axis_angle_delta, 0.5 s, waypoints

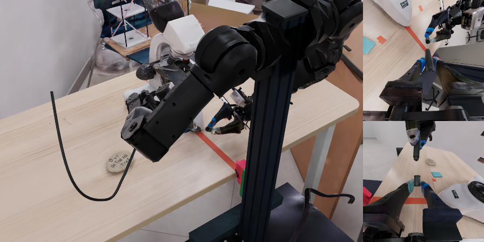R 206 6 75, 10 97 -22, 98 -6 20, 15. L 196 89 127, -4 -73 -68, -60 -53 60, 15. Camera -564 646 953, 63 -43 -65, -57 -82 0

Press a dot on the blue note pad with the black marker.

right position: 0.0 -0.1 0.0; rotation: 0.84 -0.48 0.26 0.2; gripper: 0.0
left position: 0.0 -1.5 -0.8; rotation: 0.72 0.28 0.63 0.3; gripper: 0.0
